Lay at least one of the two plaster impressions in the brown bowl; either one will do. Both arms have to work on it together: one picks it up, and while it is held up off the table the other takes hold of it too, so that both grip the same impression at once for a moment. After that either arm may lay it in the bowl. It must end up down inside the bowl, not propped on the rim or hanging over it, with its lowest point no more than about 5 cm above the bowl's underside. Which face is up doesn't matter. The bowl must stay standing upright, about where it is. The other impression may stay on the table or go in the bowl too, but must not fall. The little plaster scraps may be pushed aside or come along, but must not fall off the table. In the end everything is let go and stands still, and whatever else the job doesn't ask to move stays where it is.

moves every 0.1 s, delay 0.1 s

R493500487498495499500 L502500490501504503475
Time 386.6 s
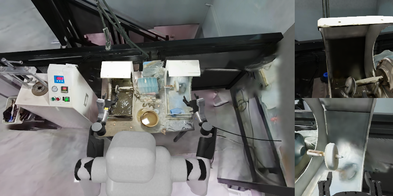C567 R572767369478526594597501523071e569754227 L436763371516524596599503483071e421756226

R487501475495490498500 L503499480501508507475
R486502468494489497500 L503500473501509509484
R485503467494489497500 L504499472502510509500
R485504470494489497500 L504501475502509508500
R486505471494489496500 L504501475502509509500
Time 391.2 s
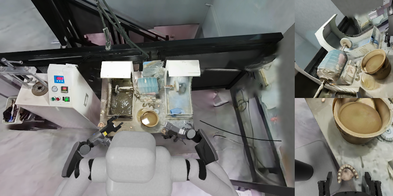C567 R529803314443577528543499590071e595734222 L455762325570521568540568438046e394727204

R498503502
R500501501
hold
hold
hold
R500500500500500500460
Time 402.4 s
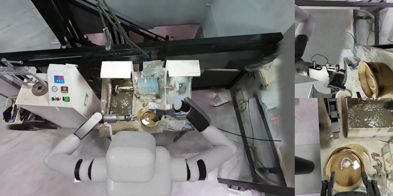C567 R507771334442581505508500600057e601728274 L484767329598517508483599502045e377732263

hold
hold
hold
hold
hold
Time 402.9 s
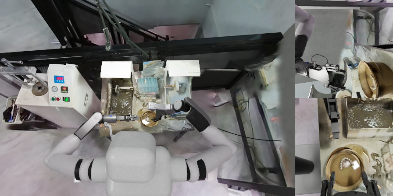C567 R507771334442581505508499600057e601728275 L484767329598517508483599502045e377732263

hold
hold
hold
hold
hold
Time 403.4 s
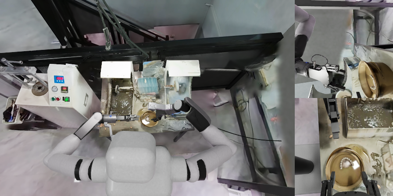C567 R507771334442581505508499600057e601728275 L484767329598517508483599502045e377732263

hold
hold
hold
hold
hold
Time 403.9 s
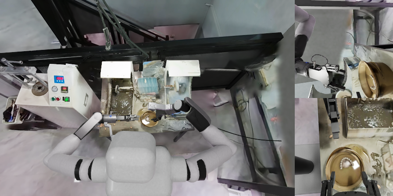C567 R507771334442581505508499600057e601728275 L484767329598517508483599502045e377732263

done
